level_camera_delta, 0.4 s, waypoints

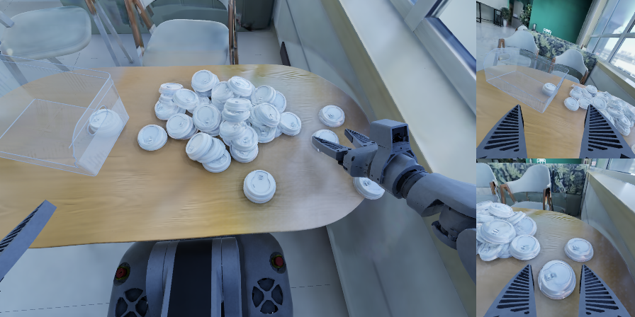R 274 500 347, -21 57 80, 97 -1 26, 90. L -342 359 84, -4 35 93, 94 -32 16, 119. Camera 545, 2 88 48, 100 -3 0

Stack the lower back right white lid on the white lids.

R500521508500500500501
